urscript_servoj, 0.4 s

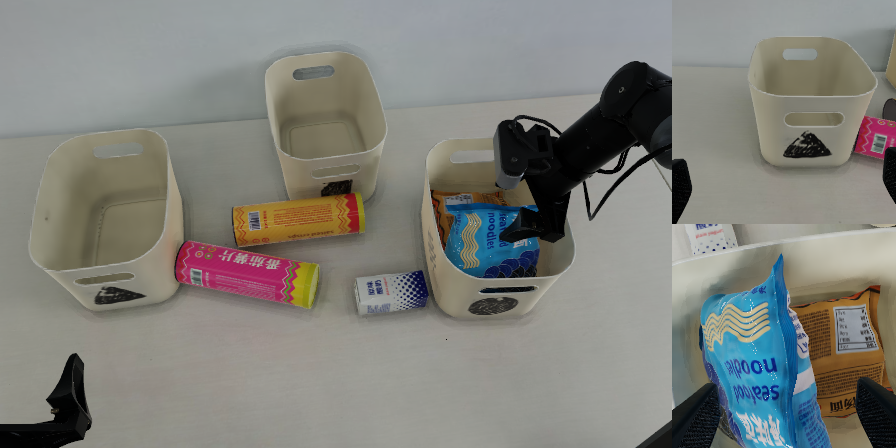R joints -10 99 -74 23 67 -98, 350 -285 169, 14 33 -93, 97 -22 7, 79. L joints 2 0 1 -1 19 3, 181 304 191, 96 2 -29, 4 -100 7, 105. Camera -37 -4 728, 57 -7 -82, -12 -99 0
servoj([-0.1770, 1.7248, -1.2884, 0.4100, 1.1712, -1.7179]) # right
rq_move(64) # right
servoj([0.0274, 0.0032, 0.0099, -0.0254, 0.3402, 0.0494]) # left
rq_move(0) # left

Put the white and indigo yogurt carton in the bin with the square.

servoj([-0.0890, 1.6959, -1.2924, 0.3708, 1.1537, -1.6328]) # right
rq_move(57) # right
